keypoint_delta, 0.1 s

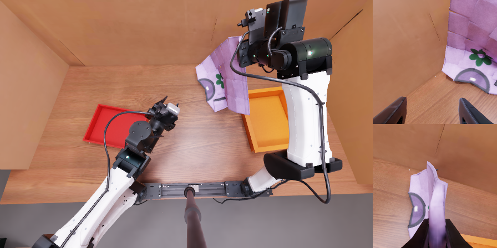R 189 382 400, -12 64 76, 95 -16 28, 11. L -60 488 254, 40 14 91, 81 42 -42, 45. Camera 796, 0 94 33, 100 0 0

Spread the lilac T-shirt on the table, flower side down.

R505455475503458530478455525 L500500500504502498496498502
